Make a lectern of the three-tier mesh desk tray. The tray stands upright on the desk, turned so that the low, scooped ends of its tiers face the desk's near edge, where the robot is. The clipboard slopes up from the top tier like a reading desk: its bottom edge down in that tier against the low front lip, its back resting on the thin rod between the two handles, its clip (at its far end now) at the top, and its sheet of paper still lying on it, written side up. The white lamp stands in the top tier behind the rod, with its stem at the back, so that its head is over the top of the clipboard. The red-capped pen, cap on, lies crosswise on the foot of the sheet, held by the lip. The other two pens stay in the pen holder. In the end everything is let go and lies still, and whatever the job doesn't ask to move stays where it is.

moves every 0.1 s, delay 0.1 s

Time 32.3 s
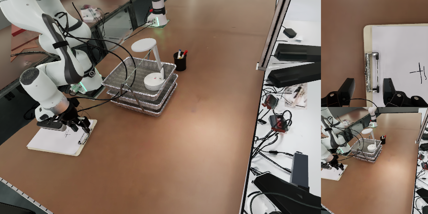C548 R379673375500600500402500521047e366517449

hold
hold
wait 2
R501515499
R502530498500499500500
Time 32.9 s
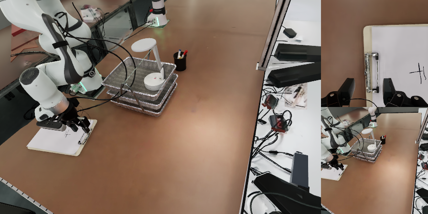C548 R379673375500600500402500521047e366517449

R502532498
R502520497
R502507497
R500503499500499500460
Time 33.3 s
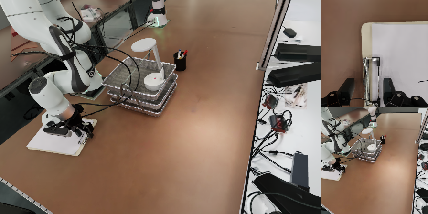C548 R380684375500600500402500520047e371521439

R500503499500499500460
R500501499500500500460
R500501499500500500462
R500501500500500500468
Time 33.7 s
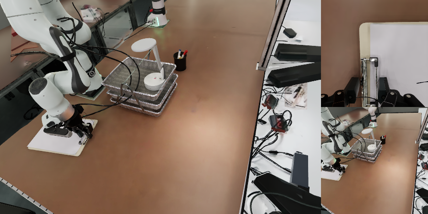C548 R380684375500600500402500520029e372522439

R500502501501500500475
R498503501501500500481
R498503502501500500487
R497503502500500501489
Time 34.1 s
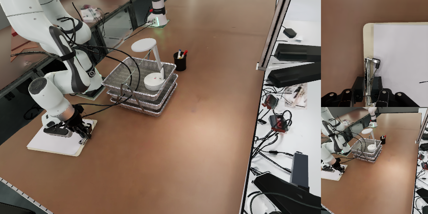C548 R380684374500600500402500520012e371522439

R497503502500500501489
R497503502500500501489
R497504502
R498504502
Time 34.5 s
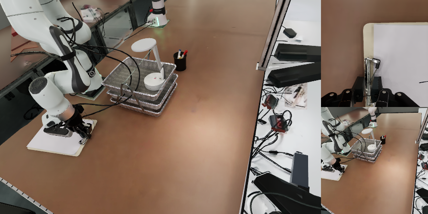C548 R380684374500600499402500520012e371521439

R498504502
R498504502
R498499502
R497495502
R491495495501508500490
R487497486501516499490
R482501482501519500490
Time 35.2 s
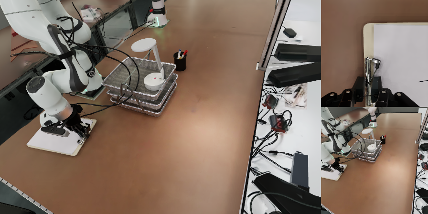C548 R378682373500600500404500528011e371521440

R482502483500519500490
R482501485500519500490
R480500485500519500490
R477501486500519500490
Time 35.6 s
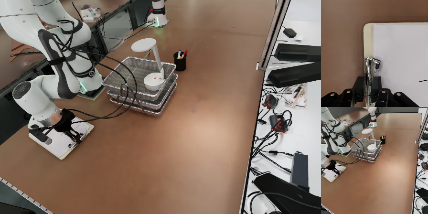C548 R371682367500600500414500552010e370522437

R477501487500519500491
R475501488500519500491
R473501489501519500491
R472501491501519499491
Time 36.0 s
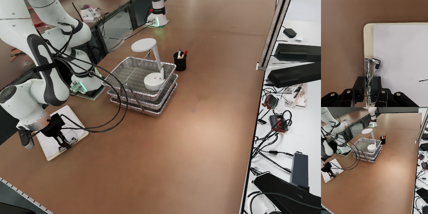C548 R359682361499600500436500577009e369524433

R471500492500519499491
R471500494500518500491
R471501495500518500491
R470501497500519500491
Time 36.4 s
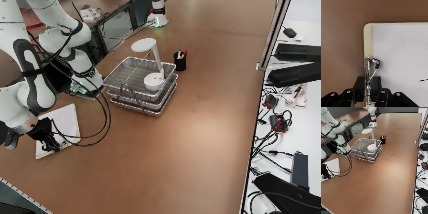C548 R346682359500600500461500592009e366525431

R468501498500519500491
R468500501500519500491
R468501501500519500491
R467501504500519500491
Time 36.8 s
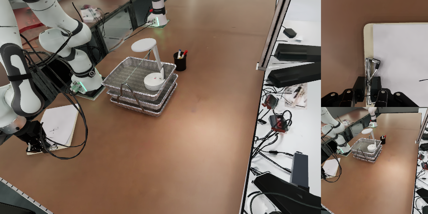C548 R332682359499600500490500599009e364527429

R467501505500519499492
R468500507500519499492
R468500509500519500492
R469500511500518500492
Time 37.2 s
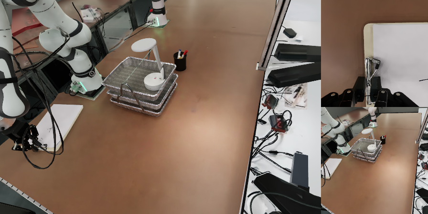C548 R320682361500600500515500599009e361527427

R470501512500518500492
R469501514500519500492
R470500515500519500492
R472500517500518500492
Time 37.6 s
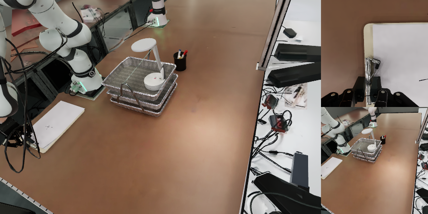C548 R305682368500600500546500589009e358528427

R473500519500518500492
R474501520500518500492
R474501520500518500492
R475500522500518500492
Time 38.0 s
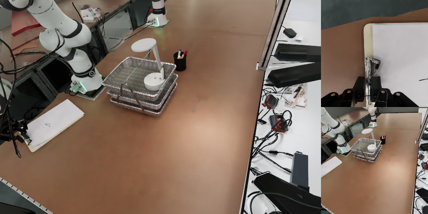C548 R293682377500600500569500572009e355528427

R476500524500518500492
R478500525500519500492
R480500524500518500492
R488500514500510500492
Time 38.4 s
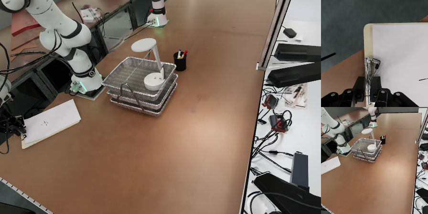C548 R283682387500600500587500549009e352528427

R491500510500507500492
R491500511500509500492
R492500509500506500530
R497500502500501500530
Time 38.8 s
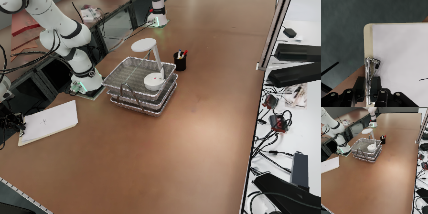C548 R279682393500600500593500537009e351528427

R501500496499500500529
R500500498500500500522
R499500500500500501516
R499500500500500501510
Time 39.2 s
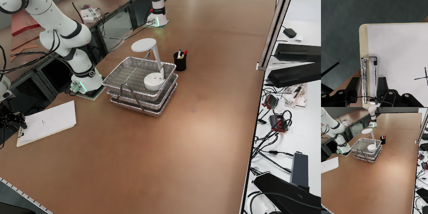C548 R279682393500600500593500537032e351528427

hold
hold
hold
hold
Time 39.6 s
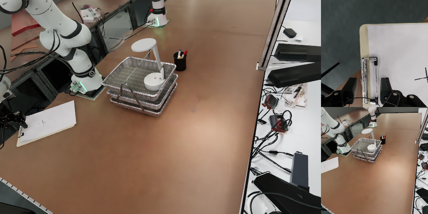C548 R279682393500600500593500537038e351528429

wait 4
R500482500
R500465500
R504471499
R503491503
R499505504
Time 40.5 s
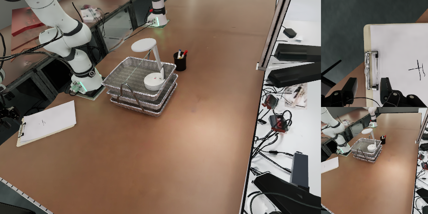C548 R278672393500600499593500537038e353523437

R501503499
R501499498
hold
hold
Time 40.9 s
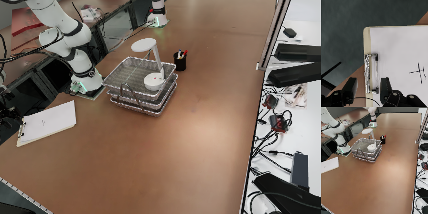C548 R278674393499600500593501537038e353523435

hold
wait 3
R495499506501505494507
R490498512502510487507
R483497514502511484509
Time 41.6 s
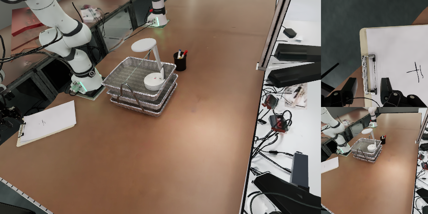C548 R279674394502600501594498534039e352523436

R484499510502510484500
R488503509502510485505
R486503509502511484500
R485502509502511484500
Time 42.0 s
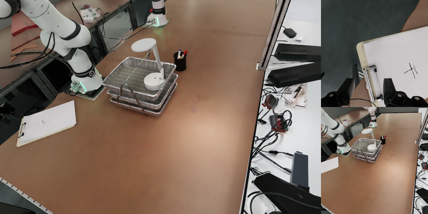C548 R272673401529596501595471515050e343531427

R484503508502510483500
R485506506502509483500
R485507506502509483500
R485506506501510483500
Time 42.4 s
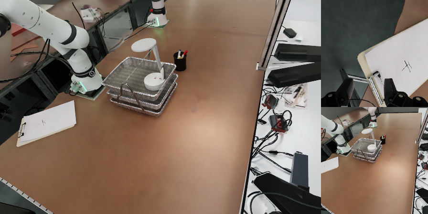C548 R267675406552586498586448499051e328543421

R486505505501510483500
R488507505500509483500
R490508505499509483500
R493507505497510483500
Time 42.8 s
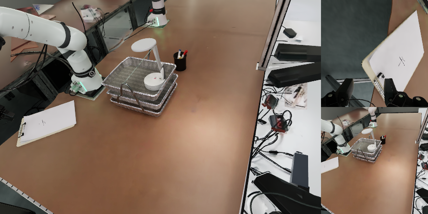C548 R262677410571570490569429486051e311558422

R493506507495510484500
R496506507494510484500
R498507506494510485500
R500508505493510485500
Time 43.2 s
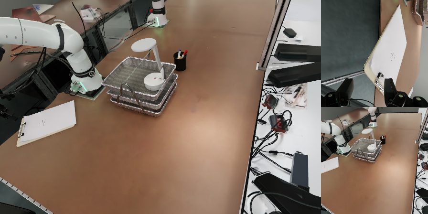C548 R261680414583550474546413482051e296572431

R501506506493510485500
R503506507492510485500
R503507507491510486500
R501505503495506493500
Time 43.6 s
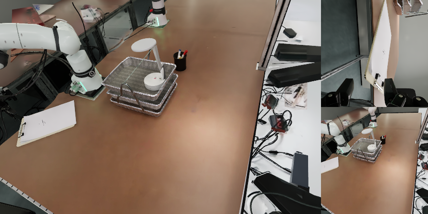C548 R262682418586527456523404487051e288584442

R501504502496505494500
R504500499495505494500
R505504503494507492500
R502506506496505495500
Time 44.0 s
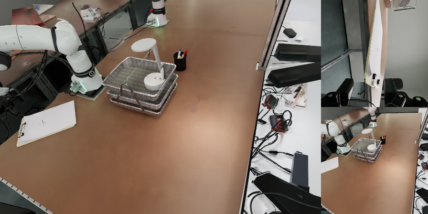C548 R264682418585516449513401491051e285589447

R501502502496504496500
R502501499496503495500
R504504502495505493500
R502506504495506495500
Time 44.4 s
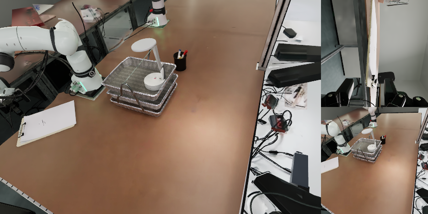C548 R265684420582506443505400496051e284594452

R499502501498503498500
R499499497
R500499496
hold
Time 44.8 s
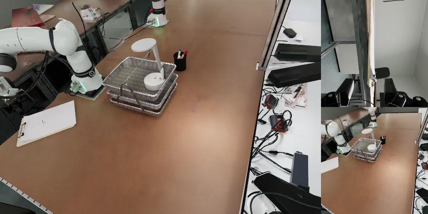C548 R265685422579500439500400500051e283597455

R501502501
hold
hold
hold
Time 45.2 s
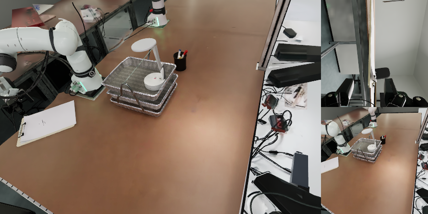C548 R266685422579500439500400500051e283597455

hold
hold
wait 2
R512500491
R524500482
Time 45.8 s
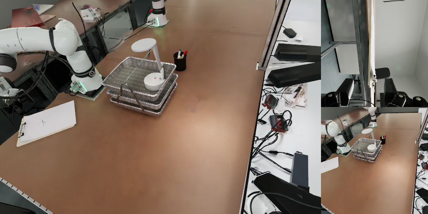C548 R266685421579500439500400500051e283597454

R529501478
R522500482
R515499488
R508499495
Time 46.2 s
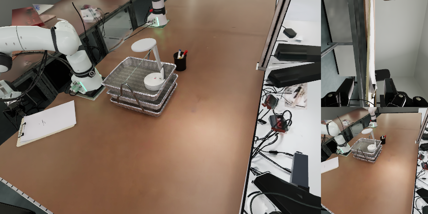C548 R276685413579500439500400500051e286591446

R506500497
R501500498500500500460
R500499499500500500460
R500500500500500500460
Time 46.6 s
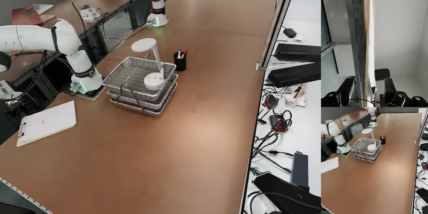C548 R278685412579500439500400500050e286590445

R500500500500500500460
R500500500500500500465
R500500500500500500472
R500500500500500500478
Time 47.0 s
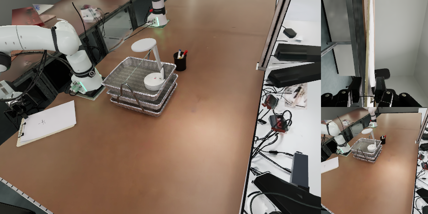C548 R278685412579500439500400500019e286590445

R500501500500500500485
R501501500500500500490
R501500500500500500491
R500500500500500500491
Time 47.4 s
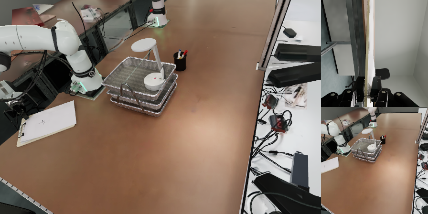C548 R277685412579499439500400500010e286589445

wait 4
R500483501500501496491
R500465502500501492491
R498451502499501490491
R497451502499501489491
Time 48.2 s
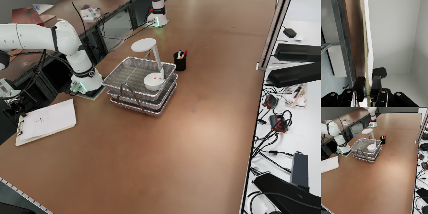C548 R278677413578494438492400500010e286587446

R500470500499501492491
R501488500500501497491
R501496500
R500495499
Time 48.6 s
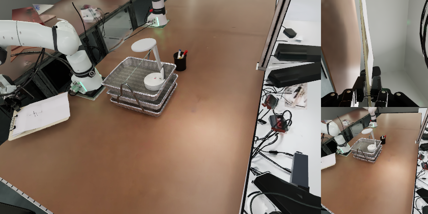C548 R277667413577488437484401500010e287582447

R499495499
R500497500
R500497500
R500497500
R499496499
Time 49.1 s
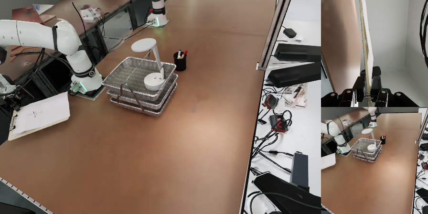C548 R277667413577488437484401500010e287581446

R499498499
hold
hold
hold
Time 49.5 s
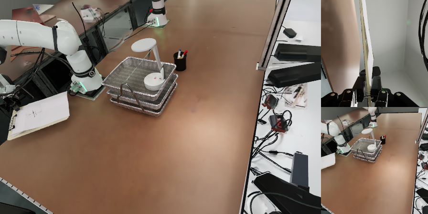C548 R277666413577487437484401500010e287580445

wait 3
R512489488499492500491
R525477476498484501491
R535471466498479502491
R536473468498480502491
R530479480499484500491
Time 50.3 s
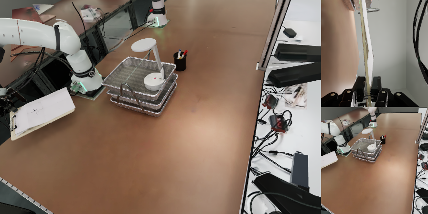C548 R288657402589487457485401499010e292576437

R524484486499487500491
R522485485499488500491
R525485484499487500491
R528486484499486500491
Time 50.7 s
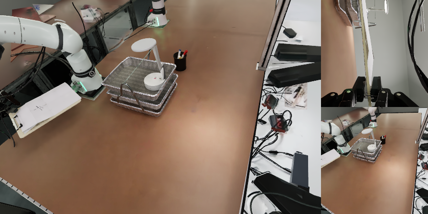C548 R299649394596486476485401498010e298571428

R528486486500487499491
R528488487500488499491
R528489489500488499491
R530490489500487499491
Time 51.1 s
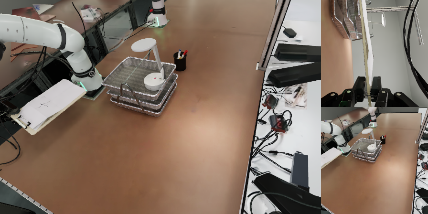C548 R309644389598484492484401496010e304568422

R531491490500488498491
R532493491500488498491
R531494493500489498491
R532493494500489499491
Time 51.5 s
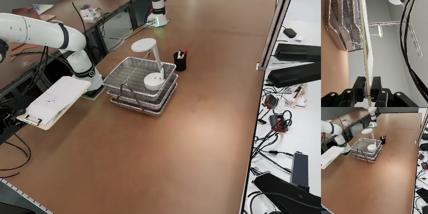C548 R324640383597481512482402492010e312567415

R532491494500488499491
R532492495500488498491
R532492494499488498491
R531492494499488499491
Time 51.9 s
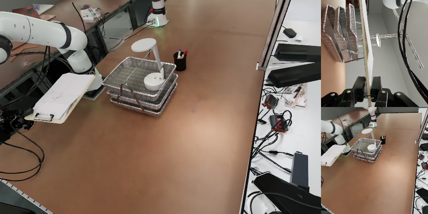C548 R339637380593478529480403489010e320565410

R530490495499487499491
R531488495498487499491
R531489495498487499491
R530489495498487500491
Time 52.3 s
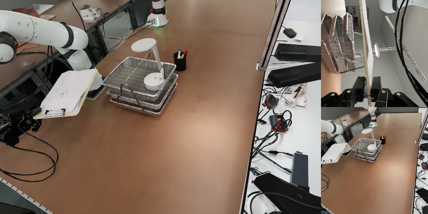C548 R350633378587477544480403487010e327564406

R529487495497487500491
R529487496496487499491
R526488497497488499491
R526489497497487500491
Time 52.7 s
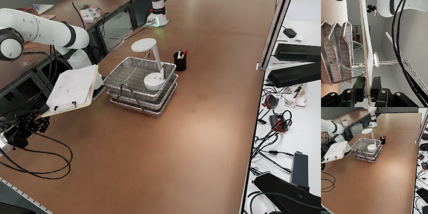C548 R365627376575478563482402488010e337562402

R527487497497487500491
R526487497496488500491
R527489500497489499491
R527491502498489499491
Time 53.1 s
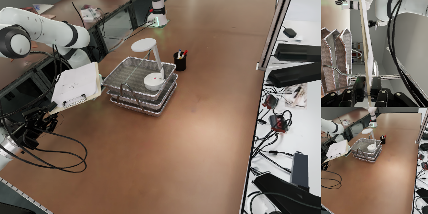C548 R377622375562481576483402489010e346561400

R530491503498489499491
R533492505497489499491
R532492508498490499491
R530494508499491499491
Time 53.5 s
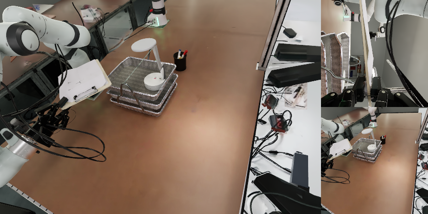C548 R389619376550482585483402489010e353561399

R530495509499492499491
R532496509499492499491
R532496510498492499491
R533497511499493499491
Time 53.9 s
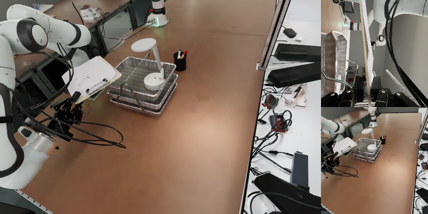C548 R404616381536481591482402487010e362560399

R532497511499493499491
R531497511500493499491
R531498513499493499491
R531498514498493499491
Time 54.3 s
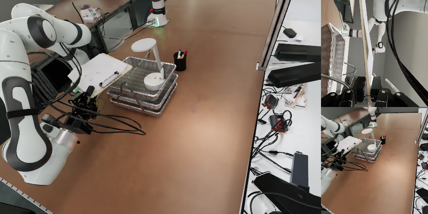C548 R417615386525481595482403486010e370559400

R531498514498493500491
R530497515498492500491
R530498516498492499491
R527499516498493499491
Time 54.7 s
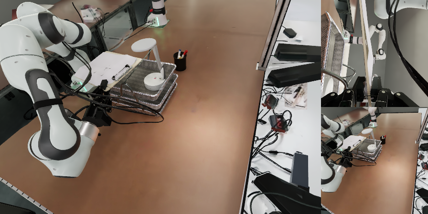C548 R430613393513483598482403485010e378559401

R517501509498496499491
R512500506498497500491
R510499506498497500491
R513499509498496499491
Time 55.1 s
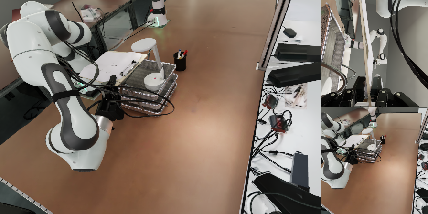C548 R438613397506485599483402486010e383559402

R513501509498496499491
R508501505
R505501502499498500491
R506500503
